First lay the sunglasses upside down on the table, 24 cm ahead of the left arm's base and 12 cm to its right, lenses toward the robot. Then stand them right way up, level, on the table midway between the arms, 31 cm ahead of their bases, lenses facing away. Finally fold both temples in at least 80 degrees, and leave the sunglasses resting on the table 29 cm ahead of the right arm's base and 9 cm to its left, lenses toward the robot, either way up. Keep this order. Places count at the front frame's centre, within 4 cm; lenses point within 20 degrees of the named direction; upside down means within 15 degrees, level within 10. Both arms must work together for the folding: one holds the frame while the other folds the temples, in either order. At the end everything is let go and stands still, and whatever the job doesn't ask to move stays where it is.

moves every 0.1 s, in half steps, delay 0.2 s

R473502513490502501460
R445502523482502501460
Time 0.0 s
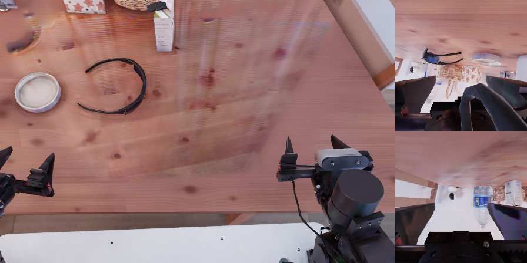C566 R568651308496542591400506493088 L434658300523546586403519516088

R455490526490506503475
R456486530492510506493
R444494531484510505500
R440494531484508505500
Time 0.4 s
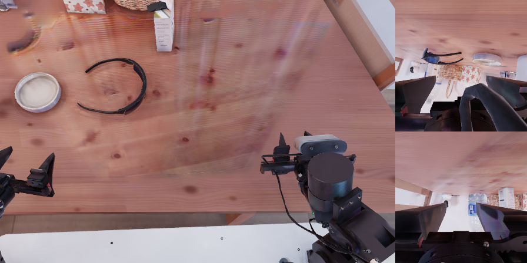C566 R559653311495553585401506490048 L434658300523546586403519516088

R442496531482510505500
R438500531480508505500
R436506529478508503500
R461506516486506501500
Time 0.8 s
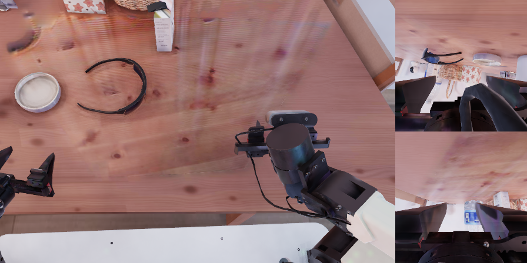C566 R547652317496563577400503493047 L434658300523546586403519516088

R461508516484506501500
R449508523478506501500
R435512527476504503500
R459512514482504501500
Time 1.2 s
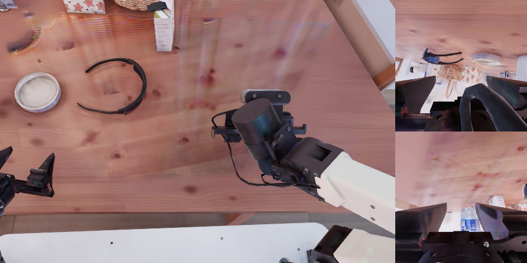C566 R537652321498572570400502495047 L434658300523546586403519516088

R459514514482504501500
R449514521478504499500
R435516525476504501500
R461514512482504499500
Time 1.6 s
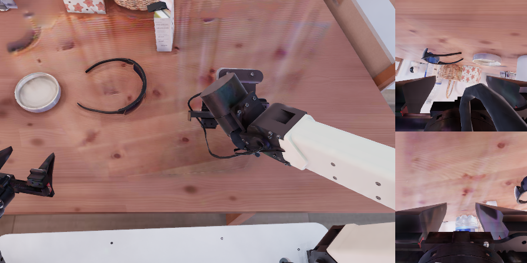C566 R526654326498580560400500497047 L434658300523546586403519516088

R463516510482504499500
R451518520478504499500
R437522523474504501500
R461520510480504499500
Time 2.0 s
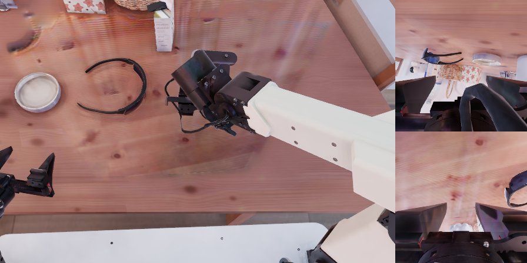C566 R517655330498586552400499498047 L434658300523546586403519516088

R463522510480504497500
R451522520476504497500
R441526521474504499500
R468522506480504497500
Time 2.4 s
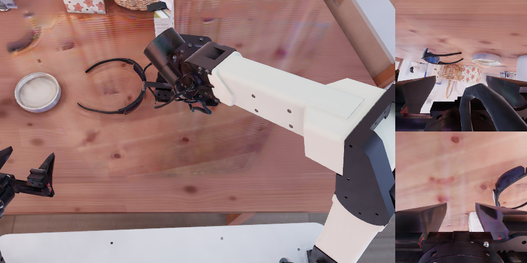C566 R504657335497592539400497500047 L434658300523546586403519516088

R470524506480504497500
R461522514480502497500
R461526512480502497500
R476524505482504495500
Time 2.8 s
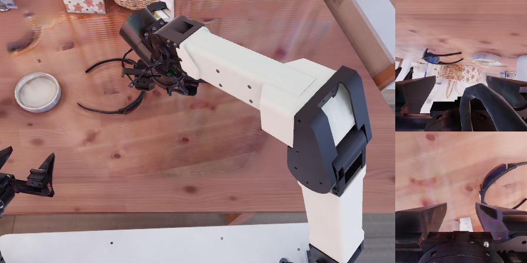C566 R494659339496596528400495502047 L434658300523546586403519516088

R482520503486504495500
R486520503488502495500
R488520501488502495500
R492518500488502495500
